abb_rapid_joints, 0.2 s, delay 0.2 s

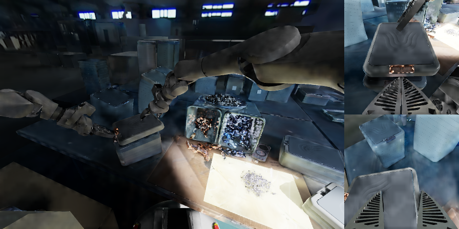R joints 18 -1 -126 -54 141 -29 -8, 463 155 215, 47 45 -76, 51 -84 -18, 93. L joints -14 70 127 -68 -63 -1 -56, 347 345 171, 34 -60 -73, -86 -51 2, 0. Base. Camera -236 24 636, 87 0 -50, 0 -100 0
T_ROB_R: MoveAbsJ [17.7,-0.7,-126.2,-53.5,140.8,-28.8,-8.4], vmax, fine, tool0;
T_ROB_R: g_MoveTo 93.0;
T_ROB_L: MoveAbsJ [-13.9,70.1,126.5,-67.9,-63.3,-0.8,-56.0], vmax, fine, tool0;
T_ROB_L: g_MoveTo 0.0;
Set_base [0.0,0.0,0.0];

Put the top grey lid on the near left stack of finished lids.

T_ROB_R: MoveAbsJ [14.3,4.2,-125.8,-47.4,141.6,-28.6,-10.0], vmax, fine, tool0;
T_ROB_R: g_MoveTo 92.2;
T_ROB_L: MoveAbsJ [-7.3,64.4,124.5,-53.8,-65.8,-7.9,-62.6], vmax, fine, tool0;
Set_base [0.0,-0.3,0.0];
